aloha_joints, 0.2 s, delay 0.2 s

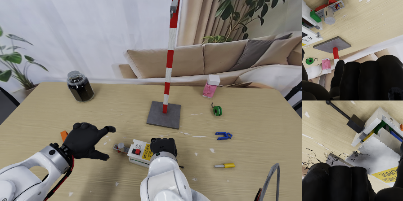R joints -87 -74 40 -109 -108 34 59, 365 -50 72, 6 22 -97, -95 30 0, 70, tips -15 -97 213, 2 -189 207, -4 -128 129, 4 -129 100, 23 -132 101. L joints 113 -71 -93 -123 82 -25 -16, 384 161 158, 11 -44 -89, 97 -15 19, 70, tips -43 112 201, -25 202 197, -21 139 96, -6 135 87, 10 128 81. Camera 161 -12 621, 68 1 -74, 0 -100 -1
[1.978, -1.241, -1.622, -2.140, 1.422, -0.434, -0.272, 0.75, -0.043, 0.112, 0.201, -0.025, 0.202, 0.197, -0.021, 0.139, 0.096, -0.006, 0.135, 0.087, 0.010, 0.128, 0.081, -1.523, -1.289, 0.697, -1.906, -1.879, 0.589, 1.033, 0.72, -0.015, -0.097, 0.213, 0.002, -0.189, 0.207, -0.004, -0.128, 0.129, 0.004, -0.129, 0.100, 0.023, -0.132, 0.101]

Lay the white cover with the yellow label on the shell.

[1.978, -1.241, -1.622, -2.140, 1.422, -0.434, -0.272, 0.75, -0.043, 0.112, 0.201, -0.025, 0.202, 0.197, -0.021, 0.139, 0.096, -0.006, 0.135, 0.087, 0.010, 0.128, 0.081, -1.534, -1.290, 0.698, -1.885, -1.868, 0.610, 0.994, 0.27, -0.016, -0.097, 0.213, 0.001, -0.189, 0.207, -0.004, -0.128, 0.129, 0.004, -0.129, 0.100, 0.023, -0.132, 0.101]
